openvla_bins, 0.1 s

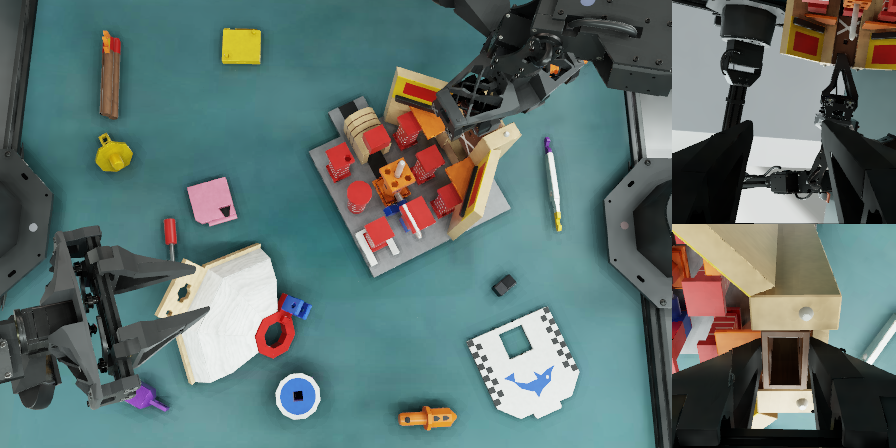R 175 -123 688, -2 20 98, 89 -43 11, 23. L -142 66 549, 83 -15 53, -37 -87 32, 37. Camera 784, 3 -21 -98

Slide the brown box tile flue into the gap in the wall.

129 128 128 128 128 128 0 128 128 128 128 128 128 133
